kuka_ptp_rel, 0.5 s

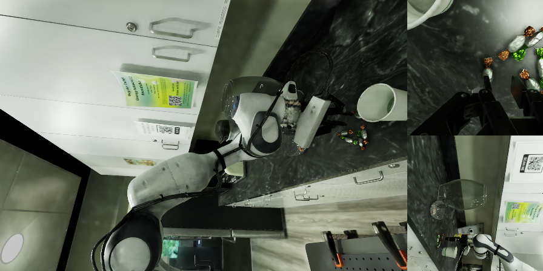R joints -25 21 3 -130 -5 151 -46, 498 -198 53, -2 -1 -100, -45 89 0, 31. Camera 131 -597 552, 54 83 -13, 0 -16 -99

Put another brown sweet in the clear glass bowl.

PTP_REL {A1 0.08, A2 0.07, A3 -0.06, A4 -0.03, A5 0.04, A6 0.15, A7 0.04}
GRIP(31.7)
